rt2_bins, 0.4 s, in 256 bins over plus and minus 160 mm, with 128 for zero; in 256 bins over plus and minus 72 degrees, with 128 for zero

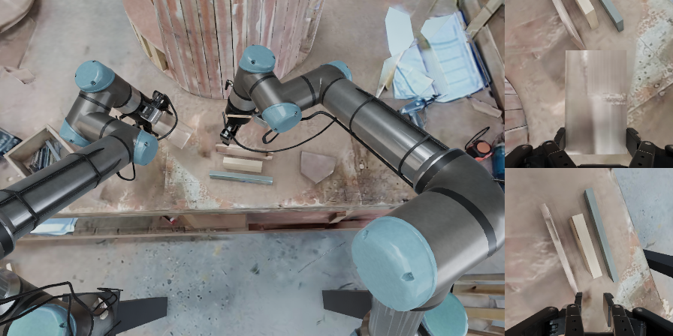R 501 35 151, -14 26 -96, -85 47 25, 30. L 576 248 116, 13 -26 -96, -78 56 -27, 76. Camera 78 0 985, 36 -3 -93, -4 -100 2

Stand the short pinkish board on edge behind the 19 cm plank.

0 123 166 151 142 167 94 170 104 103 144 109 93 102 152
